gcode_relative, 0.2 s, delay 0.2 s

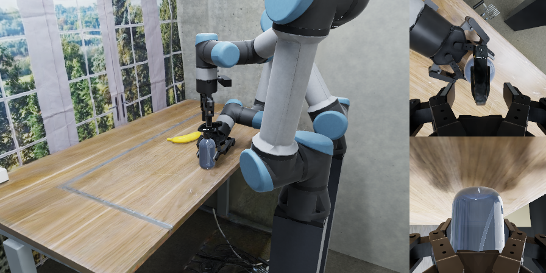R 388 133 47, 0 88 -47, -100 0 0, 59. L 390 131 189, 0 0 -100, -64 77 0, 60. Camera -115 1097 541, 44 -82 -36, -88 -47 0

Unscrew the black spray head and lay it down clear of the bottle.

T1 G91 G1 X0.0 Y0.0 Z0.0 A0.0 B0.0 C0.0 S18.8
T2 G91 G1 X0.0 Y0.0 Z-9.2
